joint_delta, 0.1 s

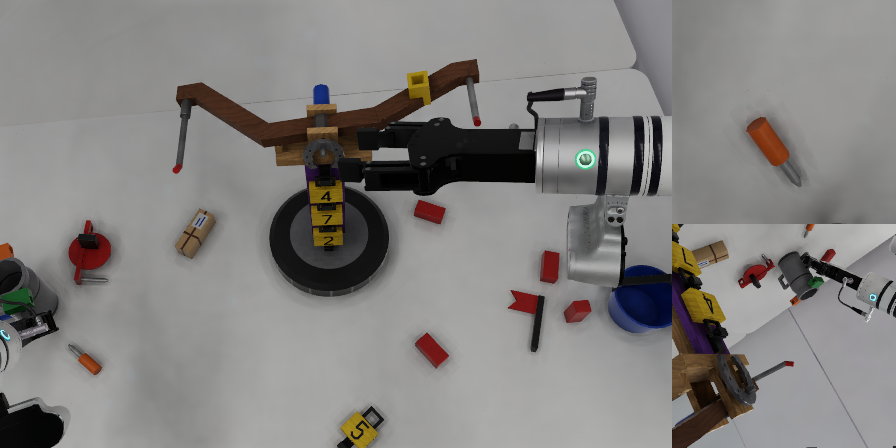R joints 22 74 -104 -83 135 57 -232, 388 -87 351, 29 92 -27, -80 39 45, 50. L joints -9 -108 106 88 -9 -63 140, 390 316 41, 48 13 -87, -26 97 0, 8. Camera 93 -28 799, 46 -5 -89, -11 -99 0

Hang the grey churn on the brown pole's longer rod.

R500500500500500500500499 L499506496524493475500492
